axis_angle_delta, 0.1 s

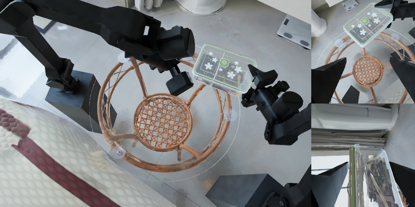R 354 -141 42, 65 75 -15, -7 -14 -99, 77. L 187 58 170, 45 -33 -83, -60 -80 -1, 86. Camera -114 -41 721, 29 17 -94, 51 -86 0

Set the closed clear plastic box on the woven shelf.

right position: -0.2 0.1 1.2; rotation: -0.26 -0.86 -0.45 3.4; gripper: 7.7
left position: 0.0 0.0 0.0; rotation: 0.93 0.38 0.03 0.1; gripper: 8.6
